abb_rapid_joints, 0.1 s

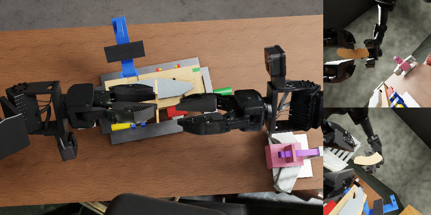R joints 112 -104 -85 -122 -103 11 44, 306 -46 482, -1 100 -1, 65 0 -76, 48. L joints 115 109 94 -121 -77 -13 37, 331 11 502, 0 -100 0, 71 0 -71, 28. Camera 163 0 1266, 20 -1 -98, -6 -100 0
T_ROB_R: MoveAbsJ [111.6,-103.5,-84.9,-122.1,-103.3,11.4,43.5], vmax, fine, tool0;
T_ROB_R: g_MoveTo 47.9;
T_ROB_L: MoveAbsJ [115.4,109.4,93.6,-121.0,-77.2,-13.4,37.2], vmax, fine, tool0;
T_ROB_L: g_MoveTo 28.3;

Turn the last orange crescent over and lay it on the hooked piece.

T_ROB_R: MoveAbsJ [111.6,-105.1,-85.0,-122.6,-103.4,10.5,41.5], vmax, fine, tool0;
T_ROB_R: g_MoveTo 42.5;
T_ROB_L: g_MoveTo 20.8;
